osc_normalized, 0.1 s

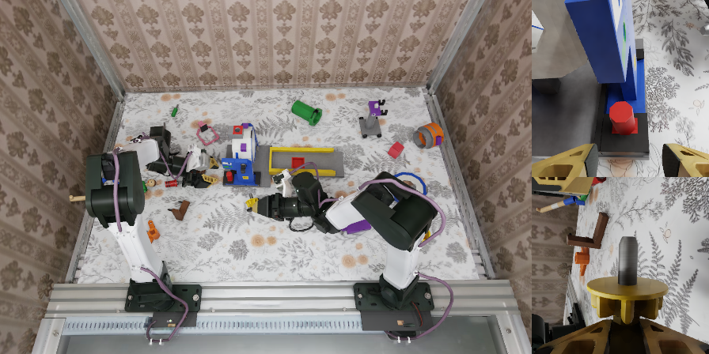R 235 52 58, 13 92 -38, 20 -40 -89, 14. L 351 184 68, 5 -87 -50, -99 0 -11, 38. Camera -158 1 948, 49 3 -87, 0 -100 -3

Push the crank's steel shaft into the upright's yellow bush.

[0.013, 0.021, -0.007, 0.021, 0.020, -0.026, 1.00, 0.000, 0.000, 0.000, 0.000, 0.000, 0.000, 0.18]
